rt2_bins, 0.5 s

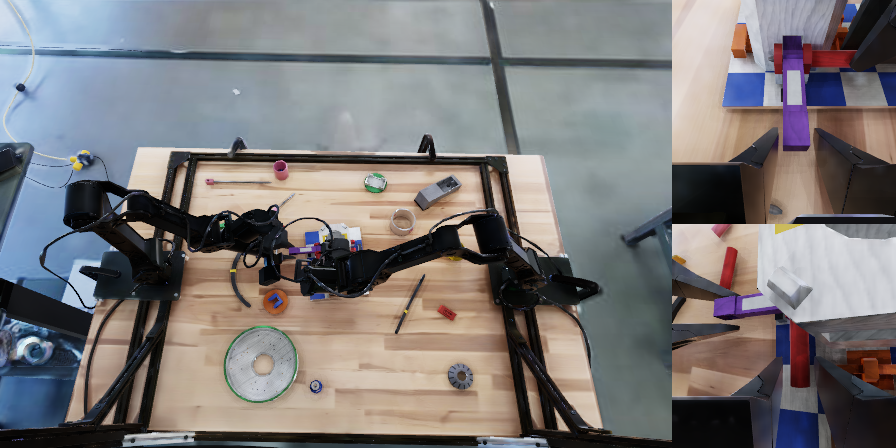R 18 42 43, 44 40 -80, 10 -91 -39, 21. L 63 122 34, 9 -70 -71, -99 -11 -1, 25. Camera -314 6 1024, 42 0 -91, 1 -100 1

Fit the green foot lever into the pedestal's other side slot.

0 127 127 131 128 127 127 189 128 131 130 128 128 128 179
